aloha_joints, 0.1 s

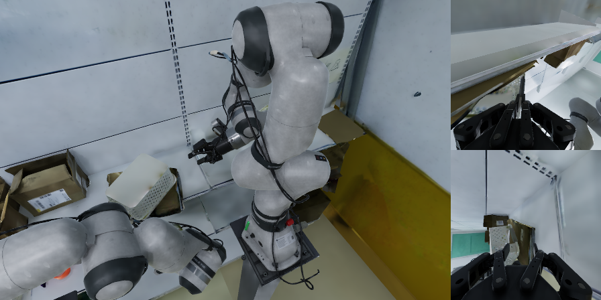R joints -26 1 18 -164 90 123 -79, 345 -248 109, 26 81 -52, -6 -53 -85, 60. L joints -88 83 -6 -84 63 42 11, 203 40 58, 66 47 59, -58 81 0, 9. Camera -307 -83 874, 62 -29 -73, -42 -91 0
[-1.539, 1.452, -0.098, -1.463, 1.108, 0.741, 0.192, 0.11, -0.447, 0.020, 0.307, -2.865, 1.569, 2.149, -1.380, 0.67]

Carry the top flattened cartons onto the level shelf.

[-1.543, 1.487, -0.096, -1.423, 1.111, 0.742, 0.198, 0.00, -0.447, 0.020, 0.307, -2.865, 1.569, 2.149, -1.380, 0.67]
